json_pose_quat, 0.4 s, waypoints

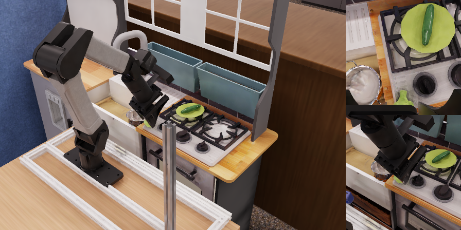R 247 19 20, 46 -11 -88, -22 -98 0, 56. Camera -456 -717 762, 61 54 -58, 66 -75 0
{"arm": {"position": [0.247, 0.019, 0.020], "rotation": [0.028, 0.964, -0.107, 0.242], "gripper": 0.056}}

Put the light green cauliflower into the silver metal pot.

{"arm": {"position": [0.248, 0.018, 0.014], "rotation": [0.023, 0.966, -0.098, 0.236]}}
